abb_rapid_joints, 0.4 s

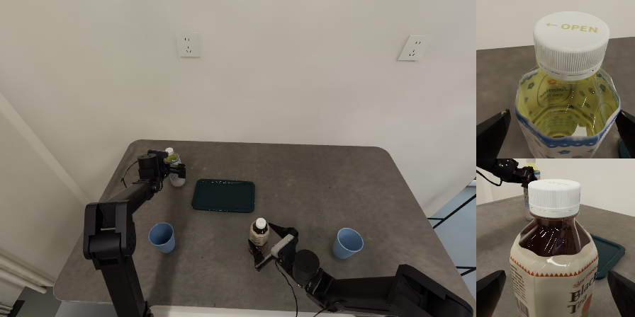R joints 51 85 18 60 10 1, 271 -25 135, 75 64 -16, 65 -76 -1, 87. L joints 8 113 76 10 14 7, 565 339 130, 87 -13 -48, -14 -99 1, 88. Camera -57 40 840, 68 2 -73, 4 -100 0
T_ROB_R: MoveAbsJ [51.2,85.2,17.7,60.4,10.5,0.7], vmax, fine, tool0;
T_ROB_R: g_MoveTo 87.1;
T_ROB_L: MoveAbsJ [8.0,113.5,75.5,10.4,14.5,7.4], vmax, fine, tool0;
T_ROB_L: g_MoveTo 88.0;

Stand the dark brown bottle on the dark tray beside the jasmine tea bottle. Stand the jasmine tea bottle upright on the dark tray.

T_ROB_R: MoveAbsJ [51.1,85.7,18.1,60.8,10.0,0.3], vmax, fine, tool0;
T_ROB_R: g_MoveTo 16.4;
T_ROB_L: MoveAbsJ [7.9,113.8,75.7,11.0,14.5,7.3], vmax, fine, tool0;
T_ROB_L: g_MoveTo 16.3;
